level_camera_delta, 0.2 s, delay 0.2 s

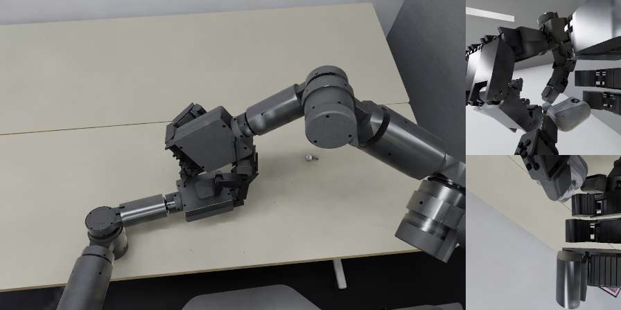R -46 668 433, 5 53 85, 99 -10 0, 7, tips -60 -80 124, -61 -98 122, -33 -102 108, -6 -90 64. L -23 702 411, -1 -81 59, 99 -9 -12, 44, tips -57 84 127, -68 144 128, -37 150 126, -11 105 32. Camera 887, 0 88 48, 100 0 0

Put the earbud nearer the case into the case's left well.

R500500500500500500512t500504504i500500500m496488513r500500499 L500497499501501501499t500500500i500500500m500500500r500500500
